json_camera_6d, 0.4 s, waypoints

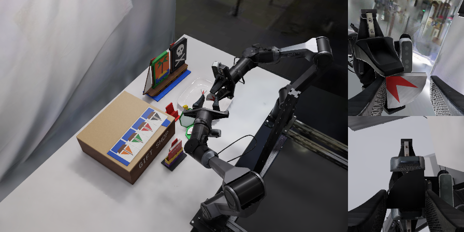R 152 -79 1098, -67 68 -30, 31 63 71, 39. L 133 -63 1100, 28 -78 57, -92 -4 39, 47. Camera 1158, 0 -61 -79
{"right": {"position": [0.152, -0.079, 1.098], "rotation": [-0.673, -0.386, 0.631, 0.309, 0.628, 0.714], "gripper": 0.039}, "left": {"position": [0.133, -0.063, 1.100], "rotation": [0.276, 0.629, 0.727, -0.921, -0.044, 0.387], "gripper": 0.047}}

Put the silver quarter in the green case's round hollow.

{"right": {"position": [0.152, -0.079, 1.098], "rotation": [-0.673, -0.389, 0.630, 0.307, 0.627, 0.716], "gripper": 0.031}, "left": {"position": [0.135, -0.063, 1.100], "rotation": [0.265, 0.626, 0.733, -0.922, -0.056, 0.382], "gripper": 0.028}}
